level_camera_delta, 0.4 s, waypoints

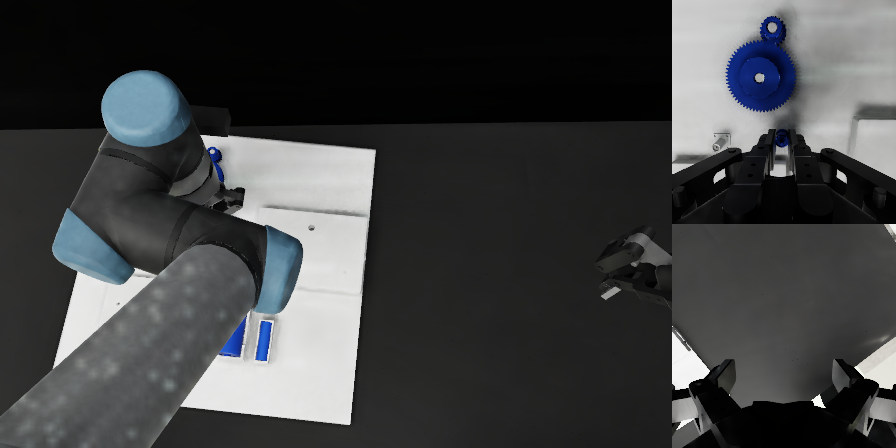R 271 539 117, 2 100 1, 77 -1 -64, 85. L -177 815 326, 1 100 3, 99 0 -10, 12. Camera 848, 0 93 36, 100 0 0

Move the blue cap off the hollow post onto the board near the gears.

R500500500 L500500500500500500491
